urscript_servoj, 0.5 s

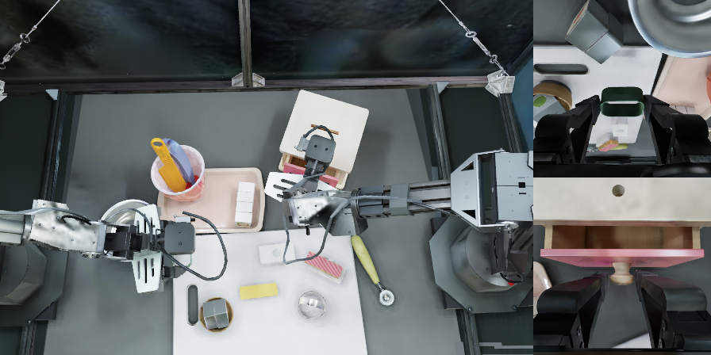R joints -9 15 20 -34 63 120, 156 -121 59, 49 -15 -86, -33 -94 -2, 24. L joints 2 -9 50 8 20 -9, 18 132 74, 4 -49 -87, 100 7 1, 46. Camera -170 -17 995, 35 -2 -94, -3 -100 1
servoj([-0.1532, 0.2598, 0.3569, -0.5913, 1.1068, 2.0987]) # right
rq_move(153) # right
servoj([0.0290, -0.1649, 0.8762, 0.1316, 0.3439, -0.1610]) # left
rq_move(63) # left

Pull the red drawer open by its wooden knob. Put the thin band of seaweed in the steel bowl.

servoj([0.0158, 0.3263, 0.2856, -0.5253, 1.1955, 2.1963]) # right
rq_move(218) # right
servoj([0.0535, -0.2437, 0.8539, 0.0673, 0.4270, -0.0901]) # left
rq_move(124) # left
